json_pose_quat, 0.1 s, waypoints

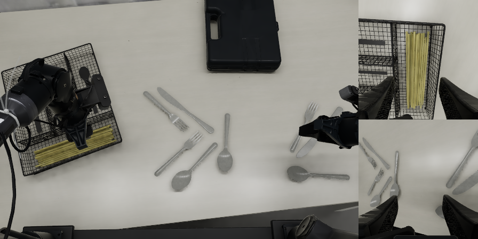R 234 -331 145, 24 49 -84, -5 -85 -52, 59. L 274 212 127, 1 0 -100, -94 -34 -1, 59. Camera -2 0 849, 37 -3 -93, -3 -100 2
{"right": {"position": [0.234, -0.331, 0.145], "rotation": [0.264, -0.956, 0.056, -0.112], "gripper": 0.059}, "left": {"position": [0.274, 0.212, 0.127], "rotation": [0.003, -0.818, 0.575, -0.005], "gripper": 0.059}}

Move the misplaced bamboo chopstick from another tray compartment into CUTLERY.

{"done": true}
